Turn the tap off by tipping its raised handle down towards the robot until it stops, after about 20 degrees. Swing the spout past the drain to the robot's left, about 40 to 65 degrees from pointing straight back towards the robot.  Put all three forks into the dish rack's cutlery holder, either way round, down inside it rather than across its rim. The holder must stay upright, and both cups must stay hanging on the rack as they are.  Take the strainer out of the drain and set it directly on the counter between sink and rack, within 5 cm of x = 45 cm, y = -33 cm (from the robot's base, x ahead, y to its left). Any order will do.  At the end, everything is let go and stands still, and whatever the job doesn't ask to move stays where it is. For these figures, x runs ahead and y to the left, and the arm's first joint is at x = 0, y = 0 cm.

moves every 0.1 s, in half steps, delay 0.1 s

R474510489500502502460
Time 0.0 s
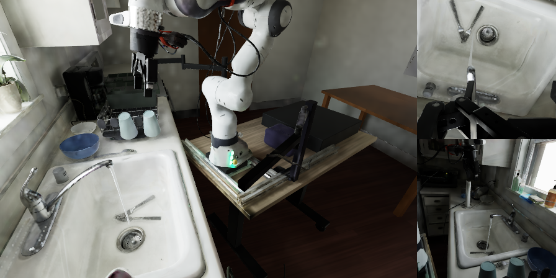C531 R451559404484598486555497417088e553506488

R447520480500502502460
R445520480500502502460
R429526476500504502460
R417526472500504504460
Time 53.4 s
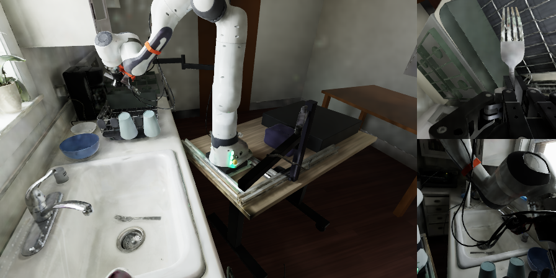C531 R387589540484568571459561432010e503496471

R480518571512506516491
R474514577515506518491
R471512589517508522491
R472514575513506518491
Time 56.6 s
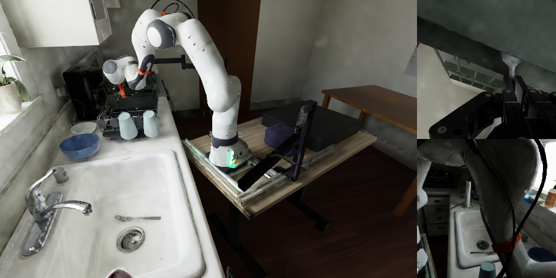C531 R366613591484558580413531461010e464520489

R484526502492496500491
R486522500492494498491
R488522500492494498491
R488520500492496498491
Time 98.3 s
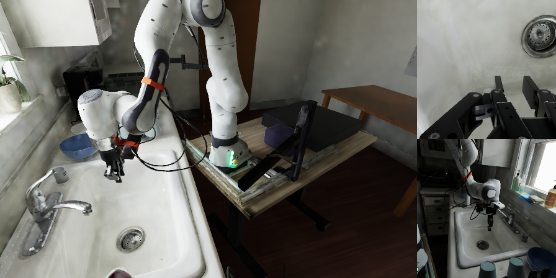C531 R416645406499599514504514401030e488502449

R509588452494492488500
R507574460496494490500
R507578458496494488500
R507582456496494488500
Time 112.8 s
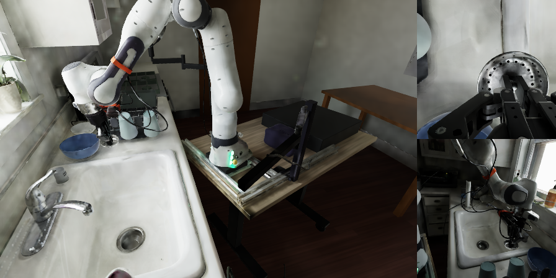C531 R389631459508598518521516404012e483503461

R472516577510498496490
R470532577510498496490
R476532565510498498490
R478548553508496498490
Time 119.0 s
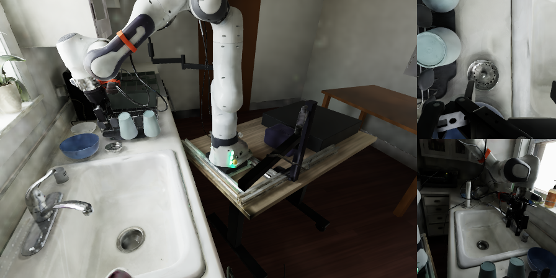C531 R395607459509597523523520405088e498497462

R496504498
R496502500
R496502500
R496502500
R496502500
R496502500
R496502500
R496502500
R496502500
R496502500
R496502500
R496500500
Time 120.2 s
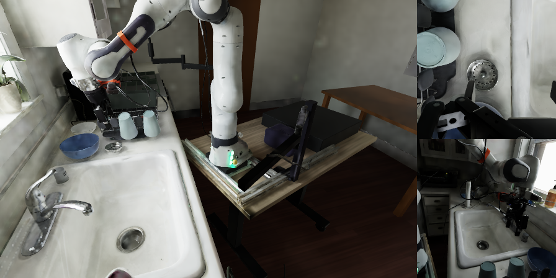C531 R395608459509597523523520405088e498497462

R496500500
R496498500
R496498500
hold
hold
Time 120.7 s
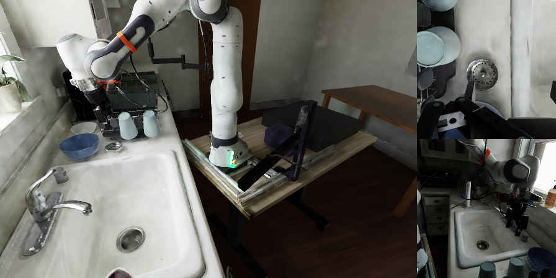C531 R395608459509597523523520405088e498497462

hold
hold
hold
hold
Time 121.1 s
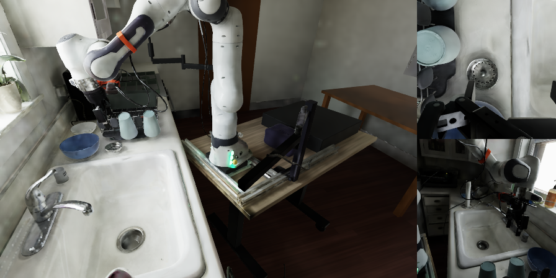C531 R395608459509597523523520405088e498497462

hold
hold
hold
hold
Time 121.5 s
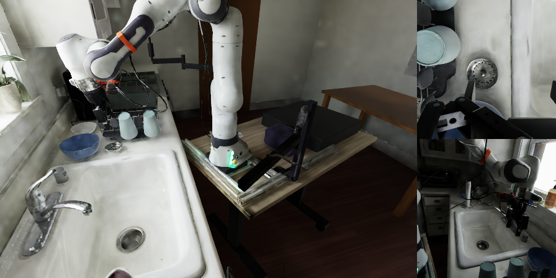C531 R395608459509597523523520405088e498497462

hold
hold
hold
hold
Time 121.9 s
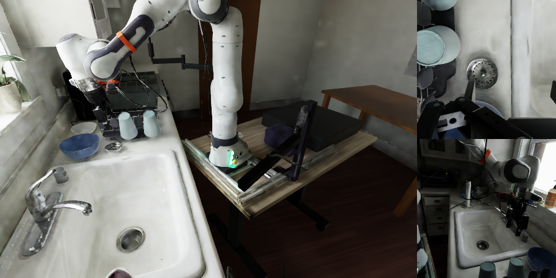C531 R395608459509597523523520405088e498497462

done
